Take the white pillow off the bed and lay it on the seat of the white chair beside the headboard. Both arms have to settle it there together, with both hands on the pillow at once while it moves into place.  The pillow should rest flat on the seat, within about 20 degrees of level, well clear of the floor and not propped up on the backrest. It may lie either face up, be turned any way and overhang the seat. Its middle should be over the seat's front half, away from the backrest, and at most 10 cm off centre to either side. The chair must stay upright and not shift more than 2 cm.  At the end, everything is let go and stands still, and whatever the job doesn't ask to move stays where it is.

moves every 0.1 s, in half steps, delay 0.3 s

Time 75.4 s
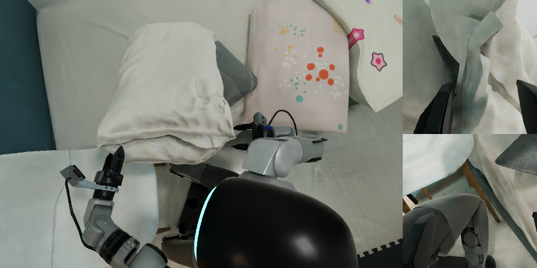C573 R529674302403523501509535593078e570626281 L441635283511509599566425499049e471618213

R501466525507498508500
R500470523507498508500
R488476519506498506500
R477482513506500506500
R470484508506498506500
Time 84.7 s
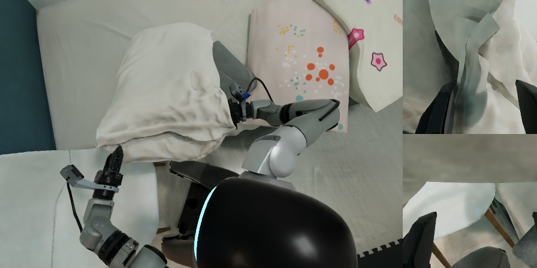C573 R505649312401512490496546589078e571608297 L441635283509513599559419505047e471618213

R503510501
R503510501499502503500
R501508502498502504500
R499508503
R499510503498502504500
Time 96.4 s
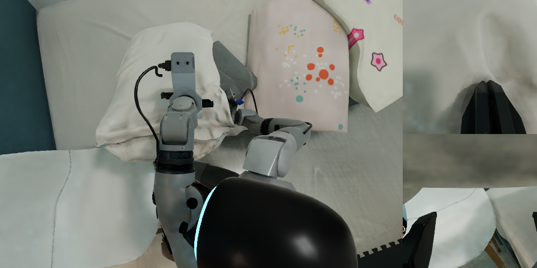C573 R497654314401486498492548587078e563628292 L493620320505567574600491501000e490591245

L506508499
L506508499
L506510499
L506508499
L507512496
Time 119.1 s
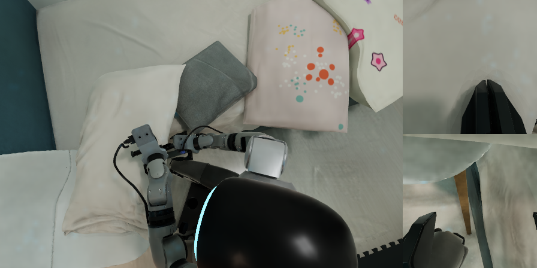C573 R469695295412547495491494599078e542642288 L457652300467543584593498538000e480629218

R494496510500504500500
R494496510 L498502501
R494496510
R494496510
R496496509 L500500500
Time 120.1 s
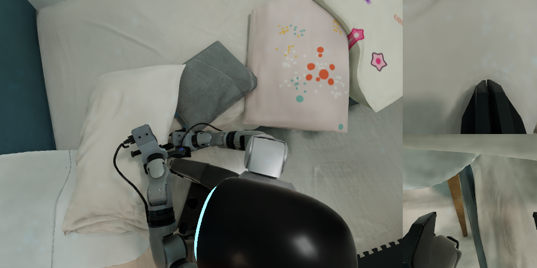C573 R468693298412547497493494600078e541642289 L457653300466543584592498538000e480629218

R497498511
R495496512501504502500
R493494511
R494494510 L498500501
R495494512
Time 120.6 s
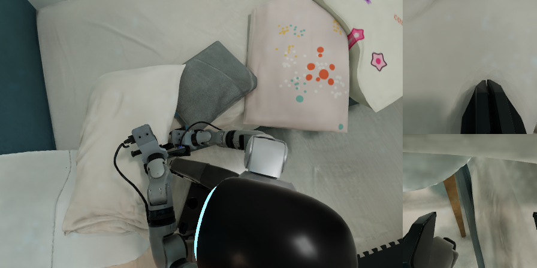C573 R467693300411546498494494600078e541642289 L457653301466543584592498538000e481629218

R495496512
R494496510498504501500
R494496510
R494494510 L500500500
R494494510
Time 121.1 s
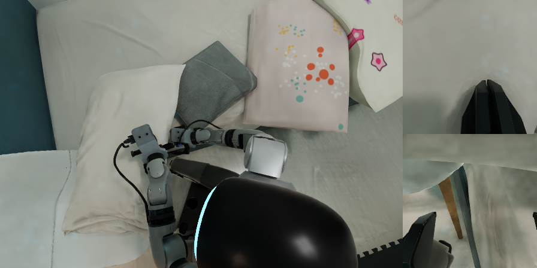C573 R466692301411546499496494600078e540642290 L457653301467543584592498538000e480629218

R493494511499502503500 L500502500
R493494511
R494496510501504502500
R493494508
R494492510 L500502500
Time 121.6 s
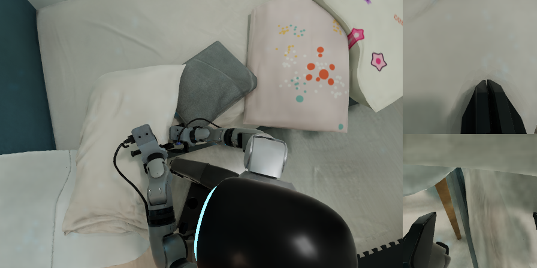C573 R466692303411546500497494600078e539641290 L457653301467543584592498538000e480629218

R492492509
R493490511499504503500 L500502500
R491490512 L501502502
R491490512
R491490512 L498502501
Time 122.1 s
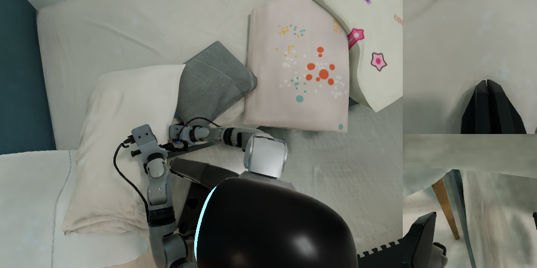C573 R465692304411546501498494600078e539641290 L457653301467543584592498538000e481629218

R491488512
R490490510
R489488509 L500500500
R490486506
R490486506 L500502500
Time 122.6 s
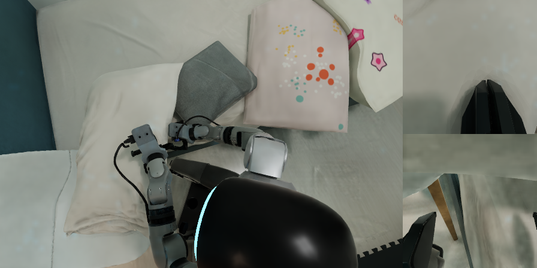C573 R465691306411546502499494600078e539641291 L457654301467544584592498538000e481629219

R489484504
R490486506 L500504500
R490484506 L500504500
R491486505 L500504500
R491486505 L500504500
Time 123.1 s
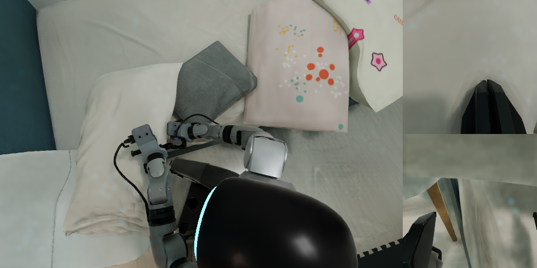C573 R464690307411546502499494600078e539641292 L457654301466543584592498538000e481629219

R491488505
R491486505 L500504500
R493484504
R493484504
R493484504 L501502502
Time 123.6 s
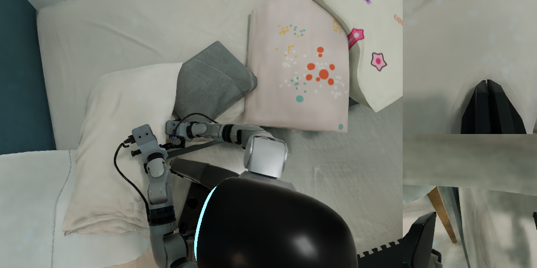C573 R463688307411546502499494600078e539640292 L457654301466543584592498538000e481629219

R493486504
R493484504
R490482503 L500502500
R490480503
R490478503
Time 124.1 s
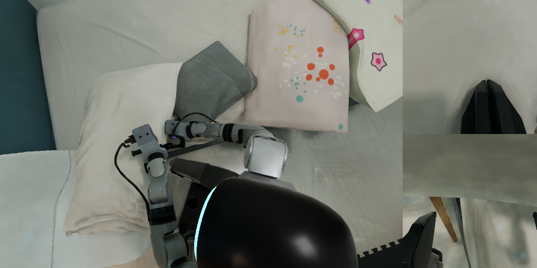C573 R463687307412547502499494600078e540640293 L457654301467543584592498538000e481629219

R490478503
R490478503500502504500 L500502500
R490478503
R490478503501502506500 L500502500
R490480503501502506500
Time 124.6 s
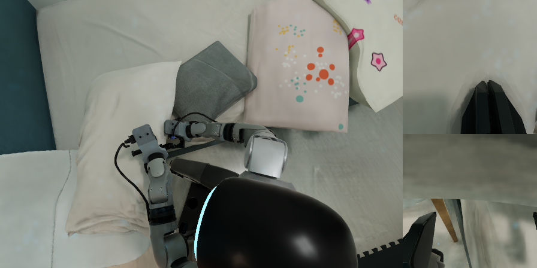C573 R463686306412547502499494600078e541640293 L457655301467543584592498538000e481629219

R490480503 L501502502
R490478503
R490478503
R490478503 L500502500
R490476503
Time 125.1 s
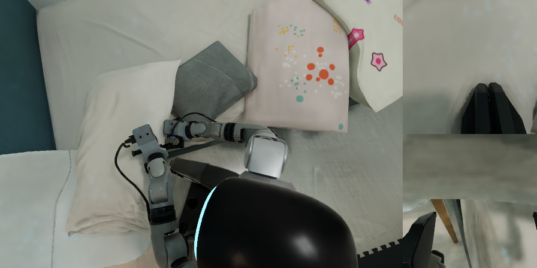C573 R462684306412547503500494600078e542639293 L457655301467543584592498538000e481629219

R490474503501500506500
R488474502501500506500 L502504499
R486474503500500507500 L502506499
R485472502501500509500 L502506499
R485470502501500509500 L502506499
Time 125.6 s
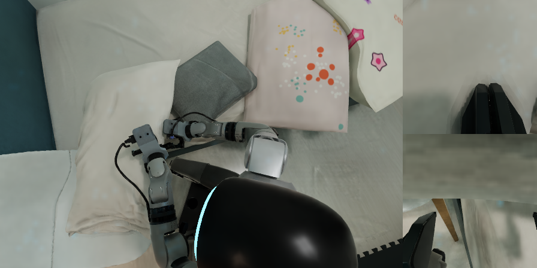C573 R463683306412548503500494600078e543639294 L457655302466543584592498538000e481629219

R485468502503500510500 L502506499
R500500500500500500500 L500500500
R500500500
hold
R493492500 L497494502
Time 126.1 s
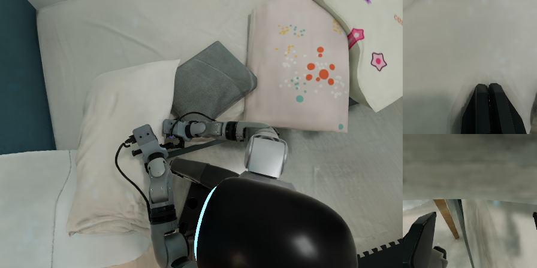C573 R463683306413550503501495600078e543638294 L457655302466542584592498538000e481629219

R494490501 L497492502
R494490501 L497492502
R494490501 L497492502
R494492501 L499492503
R494494501 L498494501
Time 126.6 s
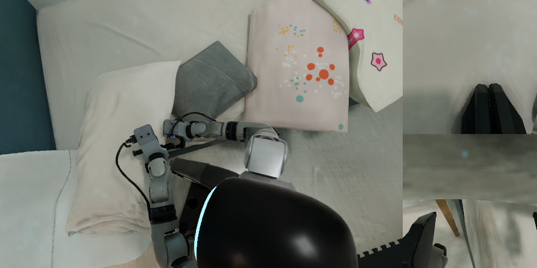C573 R464683306414551503501495600078e543638294 L457656301467544583593498538000e481629219

R496496500
hold
hold
hold
R499496498497502499500 L501502502
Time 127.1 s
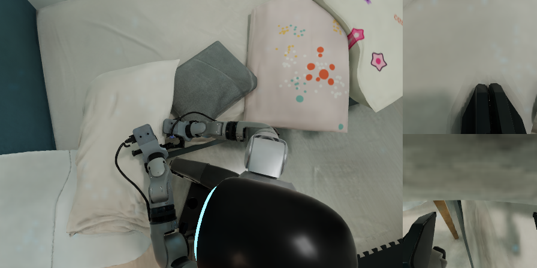C573 R463682306413549503501495600078e543638294 L457655302466543584592498538000e481629219

R499494498 L501506502
R498492497493502500500 L501510502
R498492497493504500500 L504514502
R498492497493504500500 L505518501
R498490497494502501500 L504520500
R497490495492502502500 L504522500
R497488495492502502500 L503524498
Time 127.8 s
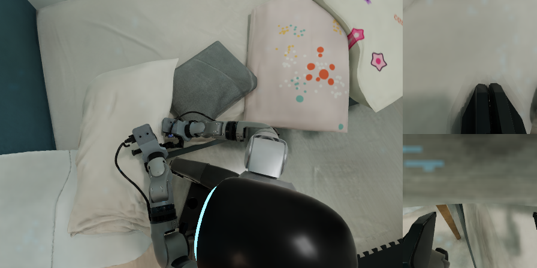C573 R463682306413550504503497600078e543638294 L457655302466542584592497538000e482629220

R497486495492502502500 L504526495
R496486493492502502500 L503526494
R495486496495500503500 L503526494
R494488497 L502526492493500500500
R494488497 L502526492493500500500
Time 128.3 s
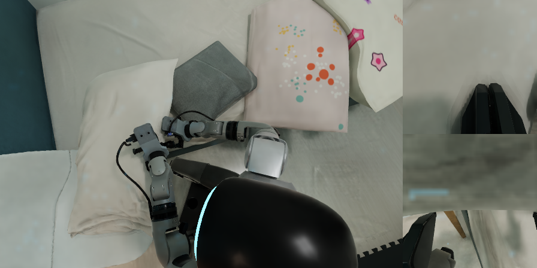C573 R463681305414551504506502600078e544638294 L457655304466540585593497538000e482629221

R494488497 L504526491493500500500
R494488497 L503526489492500498500
R492486498 L502524492492500498500
R493488500 L502522492492498498500
R493488500 L502522492492498498500
